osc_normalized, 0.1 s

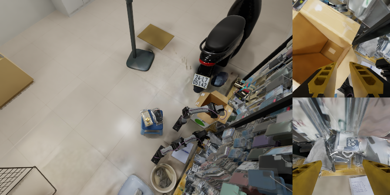R 358 164 129, 82 7 -58, -1 -99 -13, 94. L 249 429 305, 41 25 -88, 52 -85 1, 28. Camera -58 -395 1801, -25 34 -91, 80 60 0

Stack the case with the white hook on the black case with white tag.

[0.022, 0.003, -0.007, 0.003, -0.004, -0.016, -1.00, 0.000, 0.000, 0.000, 0.000, 0.000, 0.000, 0.40]
